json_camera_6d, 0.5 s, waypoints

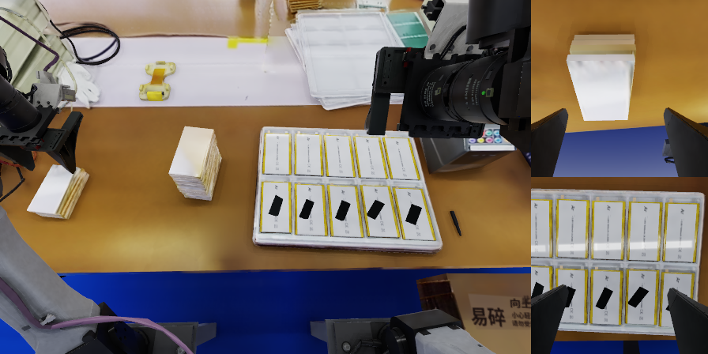R 199 -83 389, 2 -26 96, 100 4 -1, 87. L -440 -27 536, 2 50 86, 100 6 -6, 87. Camera 551, 0 -46 -89
{"right": {"position": [0.199, -0.083, 0.389], "rotation": [0.032, -0.964, -0.263, 0.999, 0.037, -0.012], "gripper": 0.087}, "left": {"position": [-0.440, -0.027, 0.536], "rotation": [0.088, -0.861, 0.501, 0.996, 0.065, -0.063], "gripper": 0.087}}

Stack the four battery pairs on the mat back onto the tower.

{"right": {"position": [0.199, -0.083, 0.389], "rotation": [0.033, -0.964, -0.264, 0.999, 0.038, -0.012], "gripper": 0.087}, "left": {"position": [-0.450, -0.033, 0.543], "rotation": [0.126, -0.867, 0.482, 0.992, 0.104, -0.071], "gripper": 0.087}}
